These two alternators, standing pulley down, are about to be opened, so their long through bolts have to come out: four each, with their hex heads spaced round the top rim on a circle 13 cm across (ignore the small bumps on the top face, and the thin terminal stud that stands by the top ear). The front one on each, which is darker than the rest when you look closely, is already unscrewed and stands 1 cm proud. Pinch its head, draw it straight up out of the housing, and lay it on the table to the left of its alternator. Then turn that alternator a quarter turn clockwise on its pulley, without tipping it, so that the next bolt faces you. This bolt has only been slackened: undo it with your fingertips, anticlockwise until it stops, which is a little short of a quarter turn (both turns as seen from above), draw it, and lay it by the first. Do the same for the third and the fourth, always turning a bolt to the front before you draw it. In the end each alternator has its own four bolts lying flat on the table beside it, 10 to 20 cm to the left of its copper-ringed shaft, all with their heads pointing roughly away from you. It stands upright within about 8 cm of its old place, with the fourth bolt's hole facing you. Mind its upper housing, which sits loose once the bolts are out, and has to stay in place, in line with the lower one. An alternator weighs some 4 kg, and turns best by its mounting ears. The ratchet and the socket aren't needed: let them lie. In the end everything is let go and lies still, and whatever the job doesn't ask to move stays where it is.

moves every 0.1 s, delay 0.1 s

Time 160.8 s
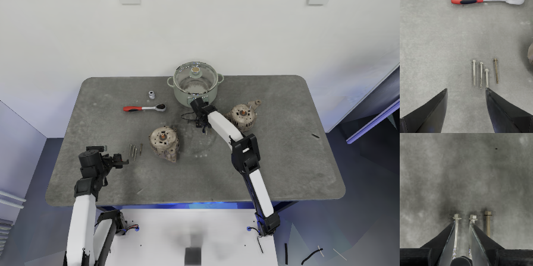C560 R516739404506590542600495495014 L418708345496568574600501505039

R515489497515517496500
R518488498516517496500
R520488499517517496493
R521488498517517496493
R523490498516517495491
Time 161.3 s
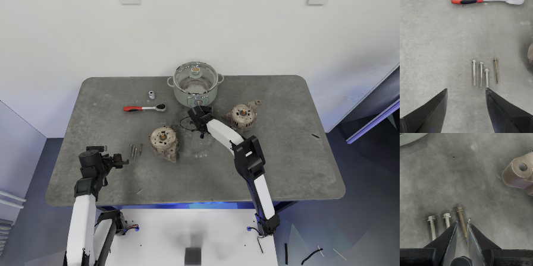C560 R524736401527577557595490469004 L418708345496568574600501505039

R525490499516518496500
R525491501516518496500
R524492502516517496500
R516493502512511497500
R513497504510509498500
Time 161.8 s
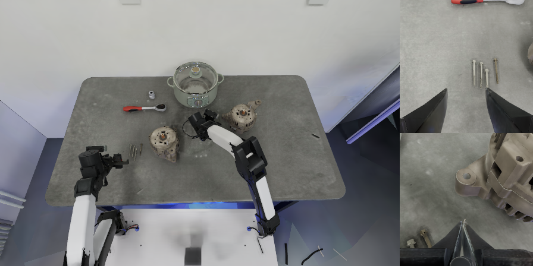C560 R534734401547561564584492446000 L418708345496568574600501505039

R512499505509509498500
R514500506508509497500
R512500504507508498500
R509498506506507499500
R507499506506506499500
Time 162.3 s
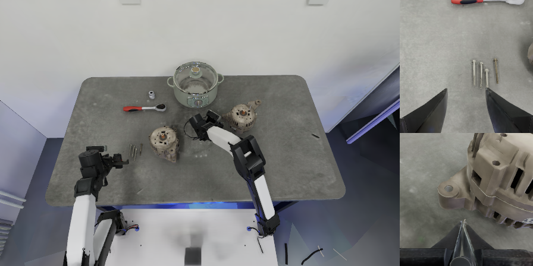C560 R539734403556552564577496437000 L418708345496568574600501505039

R508501506505505499500
R508501506505505499500
R506500505504505499500
R504498503503503499500
R503499501
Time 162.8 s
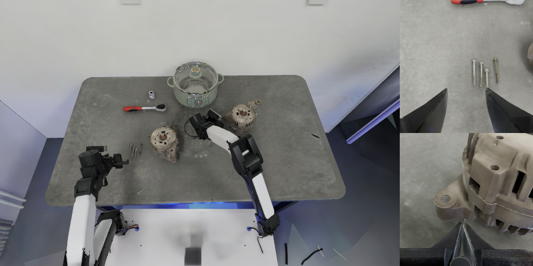C560 R541735405560548564573498432000 L418708345496568574600501505039

R503499500
R503499500
R503499499
R502499499
R502499499
R502499499
R502499499
R502499499
R502499499
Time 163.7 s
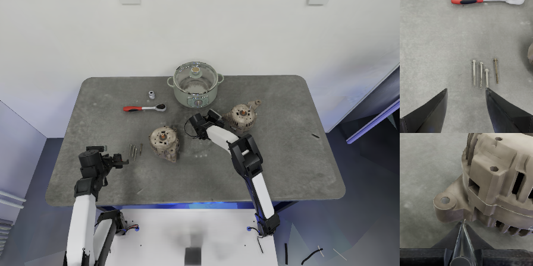C560 R541735406561547564573499432000 L418708345496568574600501505039

hold
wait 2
R502499504
R502499508
R503499516
R502501520500500499500
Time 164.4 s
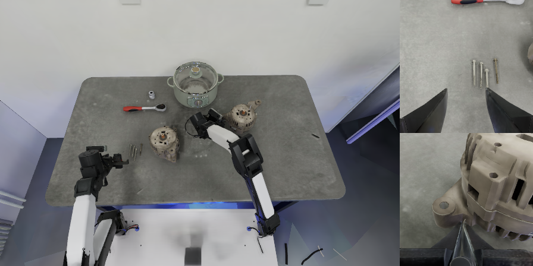C560 R542734408561547564573499431000 L418708345496568574600501505039

R506501526503503497500
R510500529507506495500
R514499522508507493500
R514498514508507492500
R505496497505505494500
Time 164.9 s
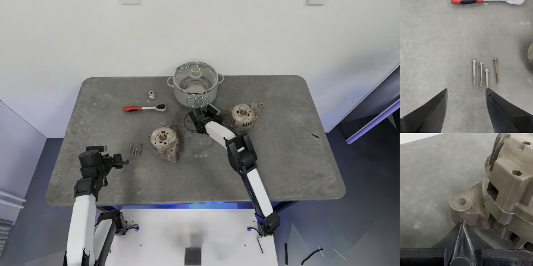C560 R542735416567538564569499428000 L418708345496568574600501505039

R498496484503504497500
R492478491500495499500
R482460503497485501500
R484448516497479503500
R492451519496477503500
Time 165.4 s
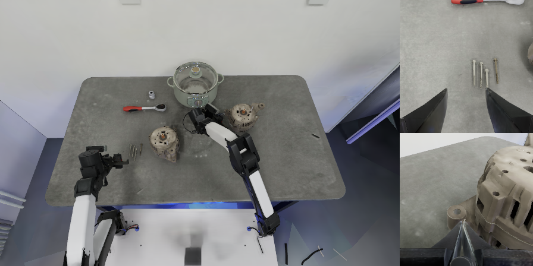C560 R540723415561537570576498435000 L418708345496568574600501505039

R504459519495476501500
R510461518496476501500
R518463518497476501500
R522466517497475501500
R525474515497476501500
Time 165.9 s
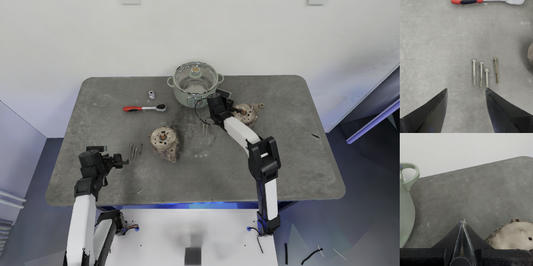C560 R549705423534544583593497464000 L418708345496568574600501505039

R524479512498477501500
R517485509499482501500
R519488508499482501500
R523489507499480501500
R522490506499483501500
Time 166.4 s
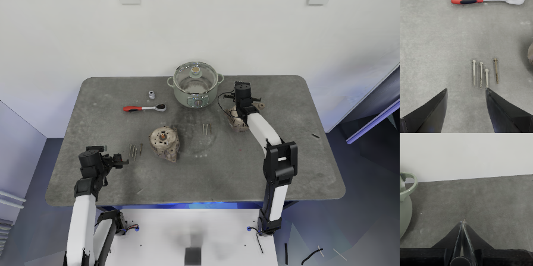C560 R563699427509548587600499490000 L418708345496568574600501505039

R522493504499482500500
R522495504499479501500
R522494504500482501500
R522497503501482501500
R521505502500479501500
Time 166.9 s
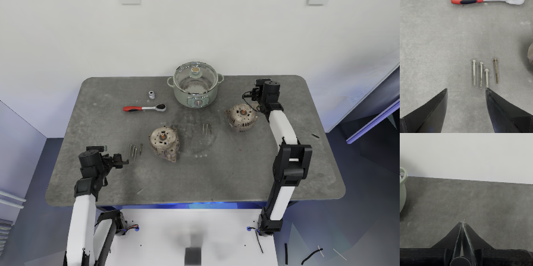C560 R576697428489550586599500513000 L418708345496568574600501505039

R520505502500483501500
R520508500500482501500
R518511499501478501500
R516511499501482501500
R514515497500482501500
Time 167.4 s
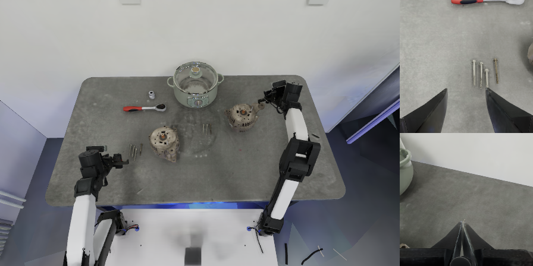C560 R591704428469552579594503535000 L418708345496568574600501505039

R511518497501478501500
R510516496501483501500
R507522494501483502500
R501523495503478502500
R501519495502483502500
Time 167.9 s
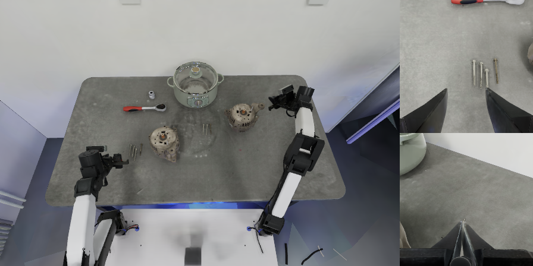C560 R596714427449552568581504558000 L418708345496568574600501505039

R496524493501483502500
R488524496504479502500
R490521495503483503500
R485522493502485503500
R480514497505486502500
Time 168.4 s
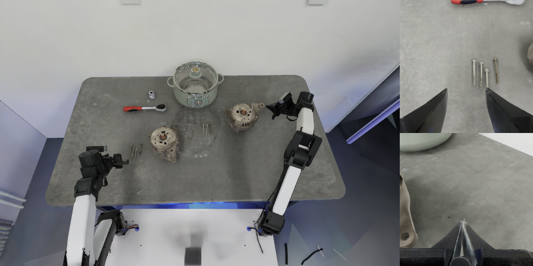C560 R595726424435552555567505574000 L418708345496568574600501505039

R477515498505485503500
R480514498503488503500
R483509497503490503500
R484504499503492503500
R485502500503493503500
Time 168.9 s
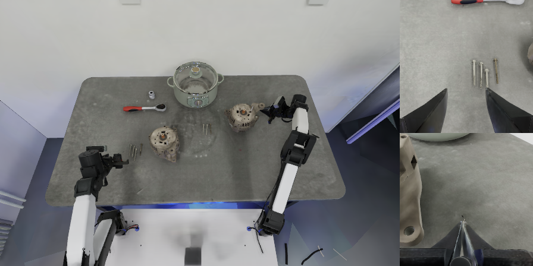C560 R589733424427551546555503584000 L418708345496568574600501505039

R486502499502494503500
R488501499502495503500
R488501500502496504500
R488501500503496504500
R489501500503495504500
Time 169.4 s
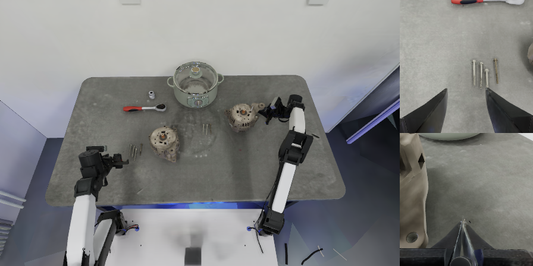C560 R585735424425550543551502586000 L418708345496568574600501505039

R492500500502496503500
R494498499501497503500
R495496499502498503500
R495497500502498503500
R495497500502498503500
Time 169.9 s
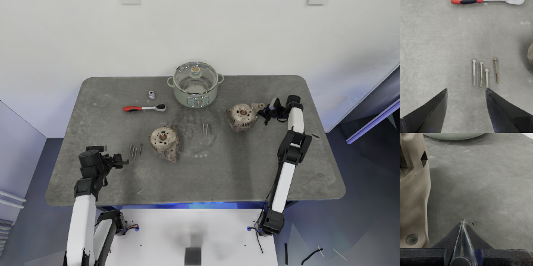C560 R584737423424550541549502587000 L418708345496568574600501505039

R495495501502498503500
R495495500502499503500
R495496500501499503500
R495495500502498503500
R496494501502498503500
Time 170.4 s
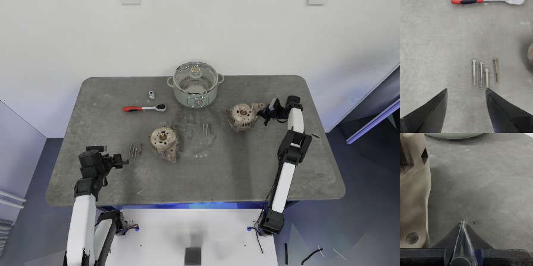C560 R584736423424550542549502587000 L418708345496568574600501505039

R496495500501498503500
R495497500501498503500
R495498499501498503500
R495498500501499503500
R496498500501499503500
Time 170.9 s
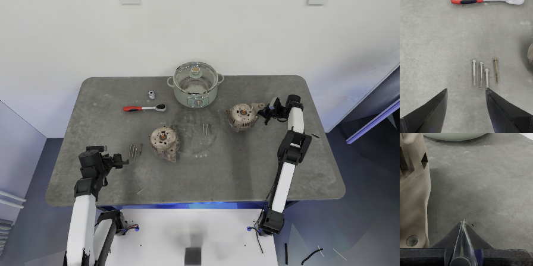C560 R584736424424550542549502587000 L418708345496568574600501505039

R496497500502498503500
R496495500502498503500
R496495500502499503500
R496496500501499503500
R496495500502498503500
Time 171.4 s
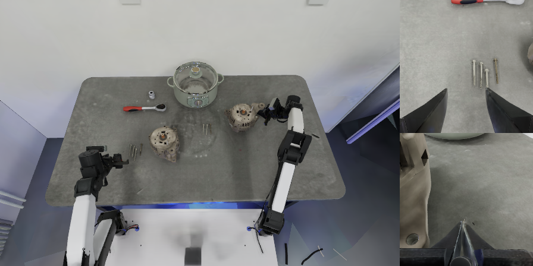C560 R584737423424550542549502587000 L418708345496568574600501505039

R496494501502498503500
R493496497501499503500
R492497493501499503500
R489494489502499503500
R488491487503499503500
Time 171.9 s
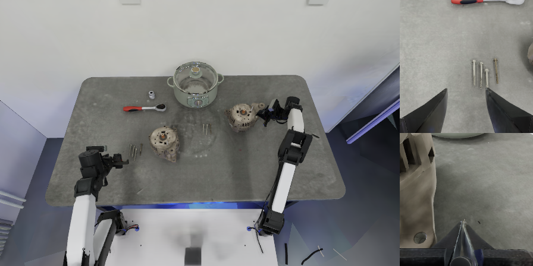C560 R582737420424550541549503587000 L418708345496568574600501505039

R492492485503503503500
R496493482502506503500
R496495477500510504500
R494495474500512505500
R492495475500515505500
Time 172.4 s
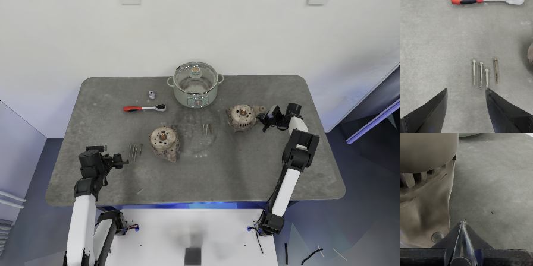C560 R583736412433551554562498579000 L418708345496568574600501505039

R491494476500517505500
R489494477501518505500
R487494477501518505500
R484494477501517505500
R481495477501517505500
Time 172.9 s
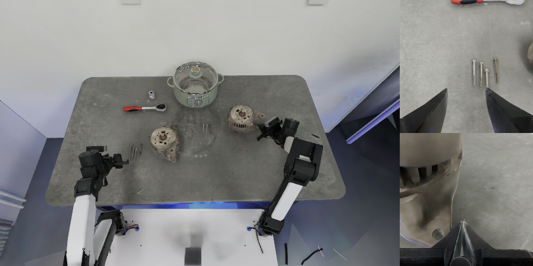C560 R584736400456551574585498552000 L418708345496568574600501505039

R478495478502516505500
R476495479502516505500
R473495481502515505500
R471495481502515504500
R468496483501513504500
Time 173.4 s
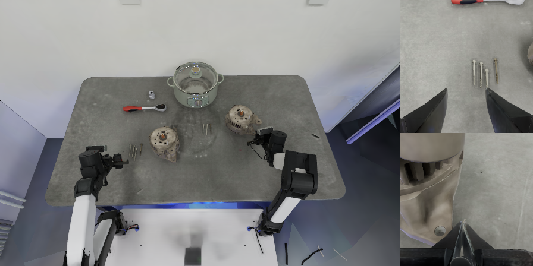C560 R580735390486549586598496518000 L418708345496568574600501505039

R467496485501512505500
R472497490501508505500
R477497493502503505500
R492494496502499505500
R504491498502496504500
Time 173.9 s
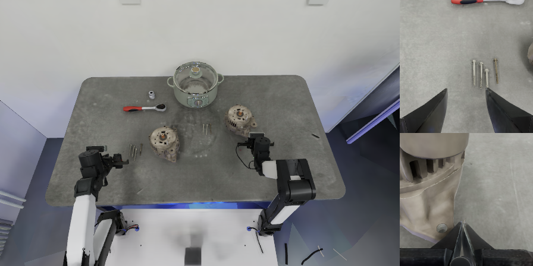C560 R575735385503549587600497498000 L418708345496568574600501505039

R502474488503502503500
R496460476504511501500
R482463476504513500514
R476478479503514500514
R472486481502513501511
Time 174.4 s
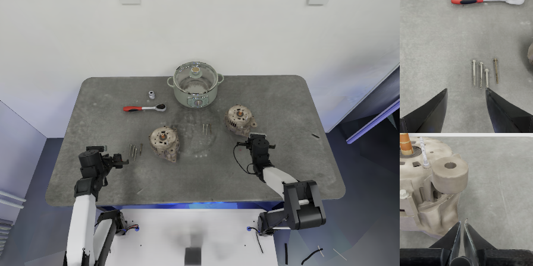C560 R570722377514544589599498486012 L418708345496568574600501505039

R466478493504516501500
R460469504505519501500
R473475510505515501500
R491488508502510501500
R498495508501506500500
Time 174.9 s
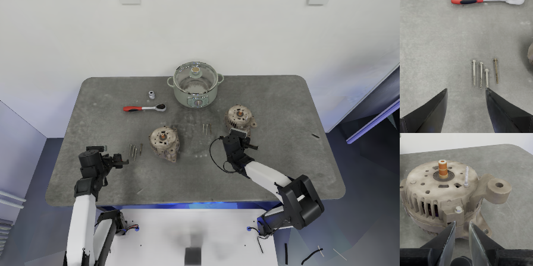C560 R557713378534540585593498464013 L418708345496568574600501505039

R495494508502503501500
R495494507
R495494507502502501500
R494494508
R495495507501502501500
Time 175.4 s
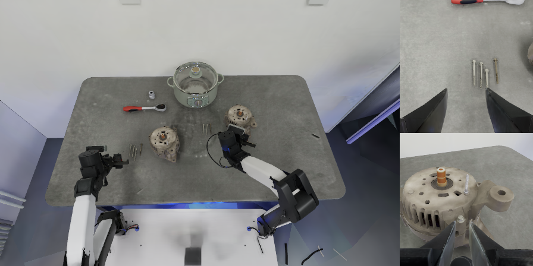C560 R556711381538539584591498459013 L418708345496568574600501505039

R496495505
R497497502
R497498501
R497497501
R497498501
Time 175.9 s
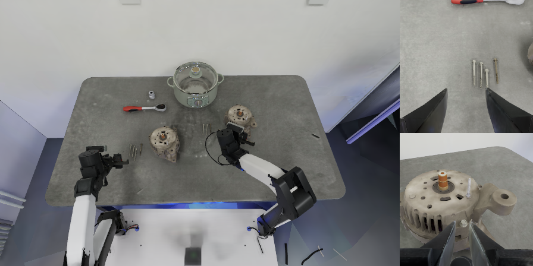C560 R556711382539539583591498458013 L418708345496568574600501505039

R497497502
R497497502
R497497501
R497498501
R497497501
R497497502
R497497502
R497497502
R499500504
R501502506501498501500
R503505508501496501500
R503507509501495501500
R502506508500495501500
R500505507500495500500
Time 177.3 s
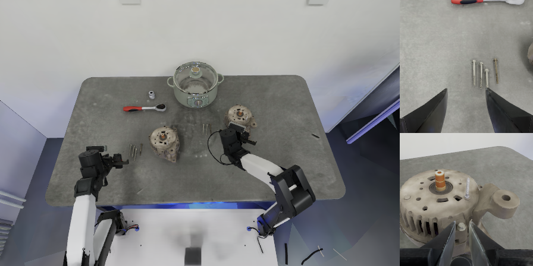C560 R558713384537538585592499460013 L418708345496568574600501505039

R499505506501496500500
R499506506500496500500
R499503504
R498503504
R498504504
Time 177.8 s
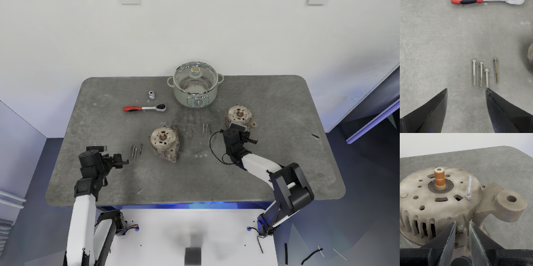C560 R559715386535538586593498463013 L418708345496568574600501505039

R499503503
R498501502
R498500501
R498500501
R497500501
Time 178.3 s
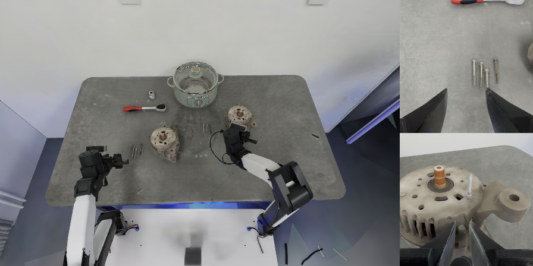C560 R559716387535538586593498463013 L418708345496568574600501505039

R498500501
R498500501
R497500501
R498500501
R498500501
R498500501
R497500501
R497500501
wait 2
R499500500
hold
R499500500501499501486
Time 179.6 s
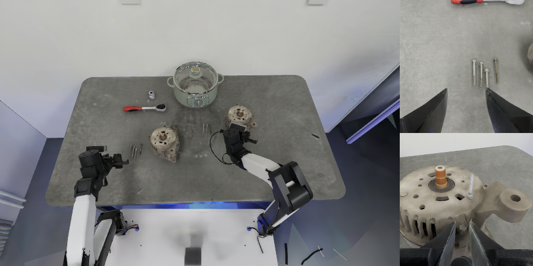C560 R559716387534538586593499464013 L418708345496568574600501505039

R499500500500499501486
R499500500500499501492
R500500500500499500492
R500500500500500500492
R500500500500494500492
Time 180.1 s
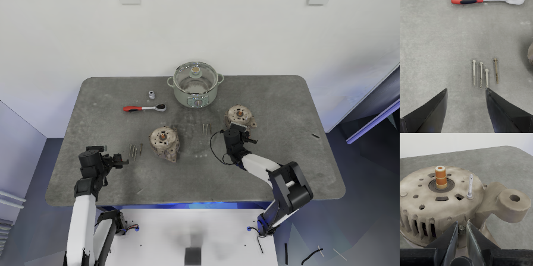C560 R559716387534538586593499464008 L418708345496568574600501505039

R499500500500487500492
R499500500500481500492
R498500500499479499492
R498500500499478499492
R498500500500478499492
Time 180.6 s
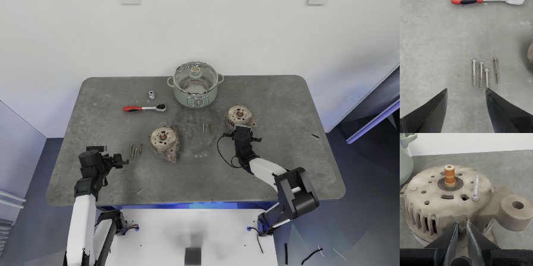C560 R559716387509538592599501489008 L418708345496568574600501505039

R498500500500477499492
R498500500500477499492
R498500499500477499492
R498500499500478499492
R498500499500481499492
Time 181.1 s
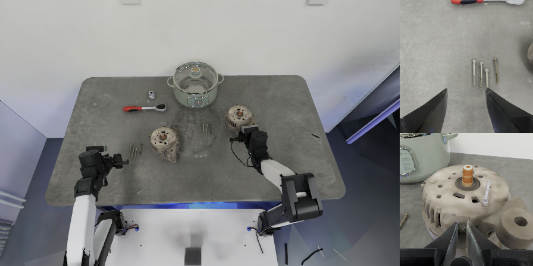C560 R559716387477538589597501525008 L418708345496568574600501505039

R498501499500484499492
R499501499500491499514
R499500499500496500508
R499500500500499500505
hold
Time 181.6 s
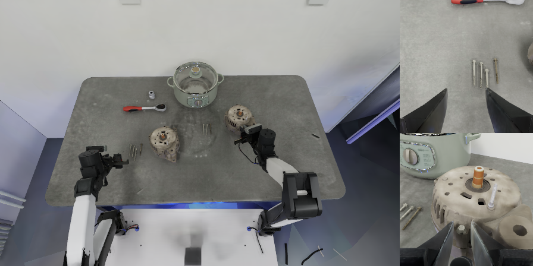C560 R558716387466538586593501537016 L418708345496568574600501505039

hold
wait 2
R500500500500506500500
R500500500500512500500
R501500500500518500500
R503500500500521501500
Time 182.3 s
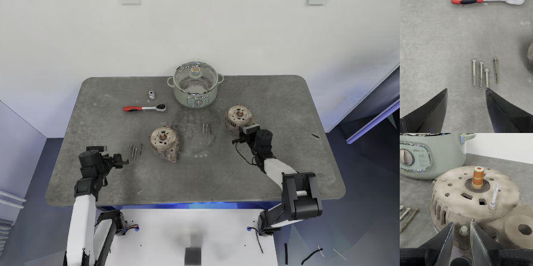C560 R557716387475538589596499527016 L418708345496568574600501505039

R504500499500523501500
R504500499500524501500
R504500499500524501500
R504500500500523501500
R504500499500523501500
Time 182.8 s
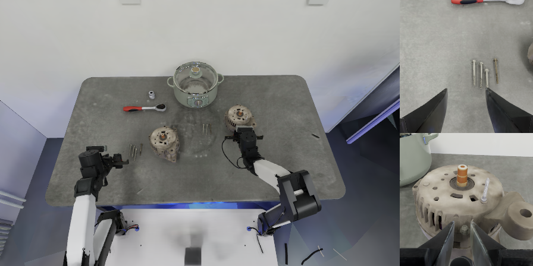C560 R558716387508538592600498492016 L418708345496568574600501505039

R504500499500523501500
R504500499500520501500
R503500499500517501500
R503500499500511501484
R504500499501506502484
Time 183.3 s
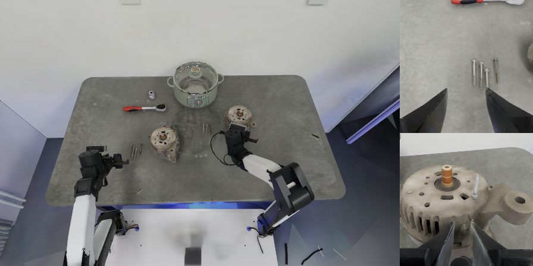C560 R559716387533538586594497465008 L418708345496568574600501505039

R501500500501501502493
R500500500500500501493
R500500500500500501493
R500500500500494501493
R500500500500488501493
R499500501500482501493
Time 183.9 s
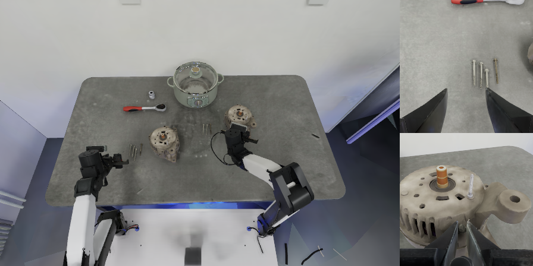C560 R559716387527539588596500471008 L418708345496568574600501505039

R498500501500479500493
R498500500501478499493
R498500500501478499493
R498500500500478500493
R498500500500477500493
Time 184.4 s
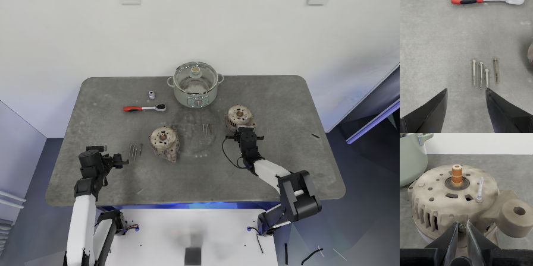C560 R559716387497539592600500503008 L418708345496568574600501505039

R498501500500477500493
R498501499500477499493
R498501499500481499493
R498501499500484499493
R498499499500491500493
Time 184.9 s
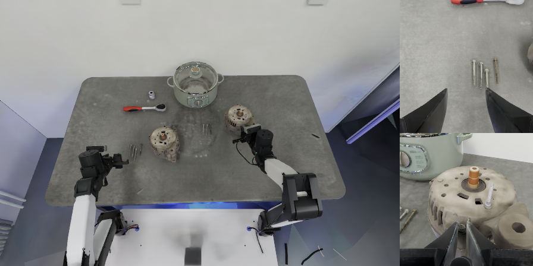C560 R559716387468538587594501534008 L418708345496568574600501505039

R499496499500496500493
R499490499
R500485499
R500480499
R500479500
